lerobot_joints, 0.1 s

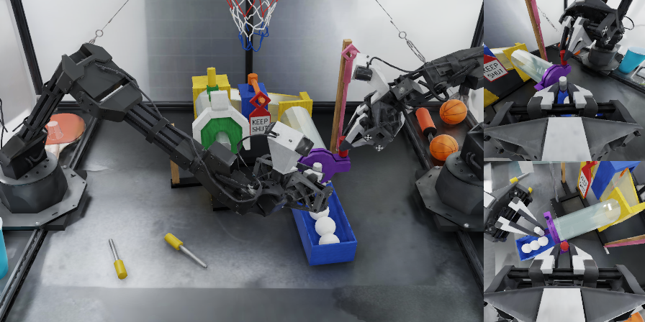R joints 8 -39 59 -25 33 37, 9 -186 165, 13 64 -75, 98 -20 -1, 19. L joints -24 41 -11 82 67 -113, -54 -126 134, 72 -62 -30, -66 -75 -2, 17. Camera -830 7 729, 81 1 -59, 1 -100 0
{"right_j1.pos": 7.8, "right_j2.pos": -39.3, "right_j3.pos": 58.7, "right_j4.pos": -25.2, "right_j5.pos": 33.2, "right_j6.pos": 36.5, "right_grip.pos": 24, "left_j1.pos": -24.4, "left_j2.pos": 40.6, "left_j3.pos": -10.9, "left_j4.pos": 81.9, "left_j5.pos": 66.6, "left_j6.pos": -113.2, "left_grip.pos": 21}

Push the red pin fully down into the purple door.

{"right_j1.pos": 8.6, "right_j2.pos": -38.7, "right_j3.pos": 59.8, "right_j4.pos": -26.5, "right_j5.pos": 32.7, "right_j6.pos": 38.4, "right_grip.pos": 0, "left_j1.pos": -24.4, "left_j2.pos": 40.6, "left_j3.pos": -10.9, "left_j4.pos": 81.9, "left_j5.pos": 66.6, "left_j6.pos": -113.2, "left_grip.pos": 0}
